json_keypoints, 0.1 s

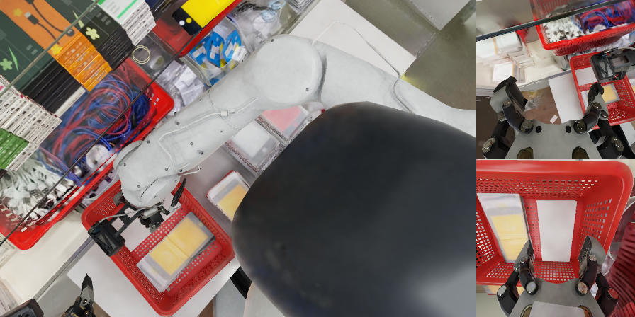R 380 140 61, 2 34 -94, 100 -7 -1, 92. L 359 334 224, 79 -25 -56, -29 -96 1, 120. Camera 169 49 1100, 13 -14 -98, -74 -67 0
{"right": {"points": [378.1, 99.2, 173.6, 324.3, 144.0, 61.2, 436.3, 136.0, 60.4]}, "left": {"points": [264.9, 363.4, 291.9, 338.8, 266.7, 224.8, 380.0, 400.7, 223.5]}}

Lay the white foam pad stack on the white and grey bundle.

{"right": {"points": [376.7, 99.6, 165.9, 322.6, 144.6, 53.5, 435.1, 136.5, 52.7]}}
